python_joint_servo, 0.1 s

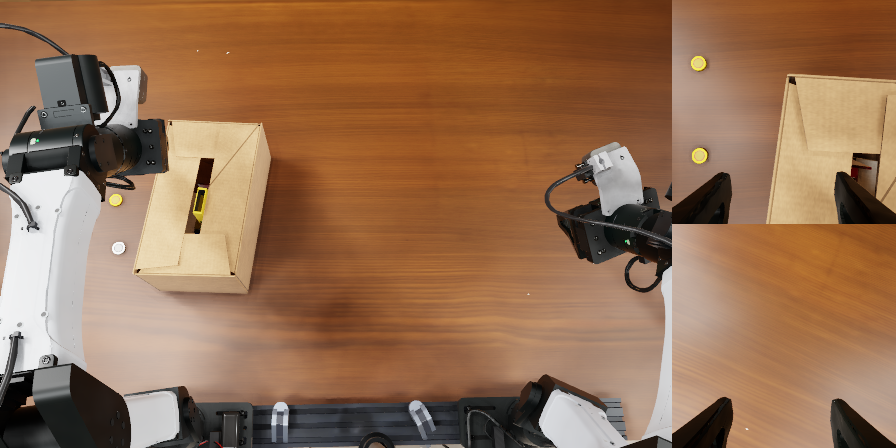R joints -25 69 55 -54 -21 -42, 269 -307 178, 46 18 -87, 35 -94 -1, 49. L joints 8 87 74 -48 5 6, 373 284 203, 48 -4 -87, -1 -100 4, 52. Camera 32 32 908, 30 -1 -95, -2 -100 0
right.servo_j([-0.442, 1.210, 0.968, -0.936, -0.374, -0.740])
right.gripper.move(0.049)
left.servo_j([0.141, 1.511, 1.286, -0.840, 0.091, 0.099])
left.gripper.move(0.052)

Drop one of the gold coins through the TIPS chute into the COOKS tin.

right.gripper.move(0.050)
left.servo_j([0.359, 1.343, 1.045, -0.635, 0.198, 0.215])
